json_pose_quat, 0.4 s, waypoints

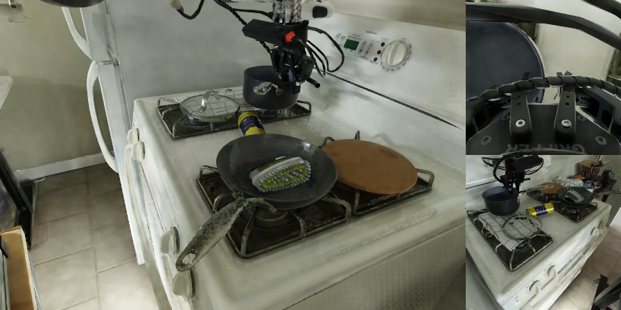R 793 125 111, 18 0 -98, -3 -100 -1, 41. Camera 234 -372 351, 51 68 -53, 81 -59 3
{"arm": {"position": [0.793, 0.125, 0.111], "rotation": [0.002, -0.996, 0.017, -0.090], "gripper": 0.041}}

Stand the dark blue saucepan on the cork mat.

{"arm": {"position": [0.793, 0.126, 0.110], "rotation": [0.004, -0.996, 0.017, -0.089], "gripper": 0.040}}
